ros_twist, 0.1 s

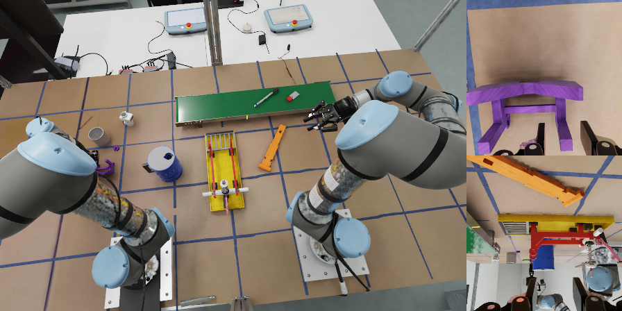R 434 -348 216, -12 90 -43, -99 -13 1, 38. L 448 594 58, 0 1 -100, 0 100 1, 37. Camera -36 -11 1019, 42 -3 -91, -11 -99 -2

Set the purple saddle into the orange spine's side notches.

right_twist: {linear: {x: 0.000, y: 0.000, z: 0.000}, angular: {x: 0.00, y: 0.00, z: 0.00}}
right_gripper: {position: 0.038}
left_twist: {linear: {x: 0.000, y: 0.001, z: 0.039}, angular: {x: 0.00, y: 0.00, z: 0.00}}
left_gripper: {position: 0.038}
